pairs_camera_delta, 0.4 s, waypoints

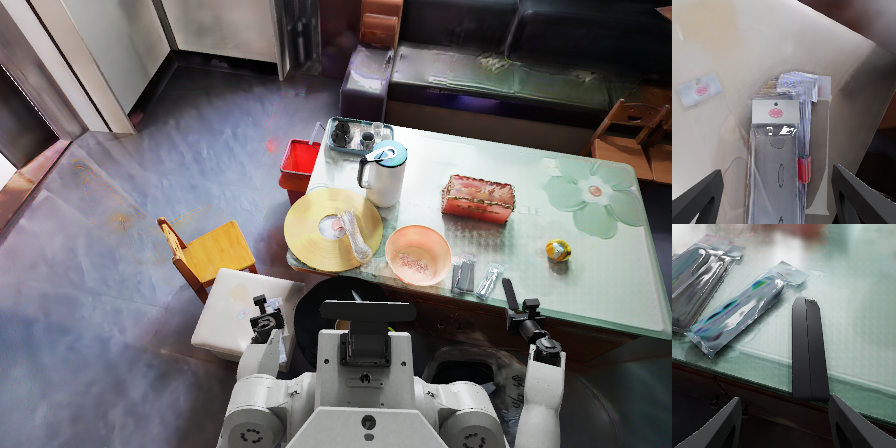R 611 294 1380, -4 -41 91, 100 -7 1, 53. L -255 347 1509, -16 -4 99, 94 -30 15, 67. Camera 1382, 0 -54 -84

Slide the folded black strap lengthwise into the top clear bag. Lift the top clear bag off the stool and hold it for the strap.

R: position x=+37 y=-1 z=+8 rotation rx=-1.0 ry=-0.6 rz=+1.0 grip=+1 | L: position x=-5 y=+17 z=+15 rotation rx=-2.3 ry=-1.3 rz=+0.8 grip=+2
